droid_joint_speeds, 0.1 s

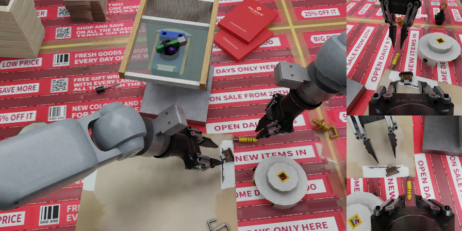R joints 26 35 -62 83 26 -31 -68, 527 -224 45, 6 33 -94, 99 -16 0, 19. L joints -25 -58 73 -92 -67 26 21, 487 -119 35, 9 -70 -71, -99 -13 0, 43. Camera 126 24 840, 51 -6 -86, -11 -99 0

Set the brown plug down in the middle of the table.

[0.00, 0.00, 0.00, 0.00, 0.00, 0.00, 0.00, 0.82, 0.17, -0.08, -0.04, 0.03, -0.11, -0.02, -0.34, 0.58]
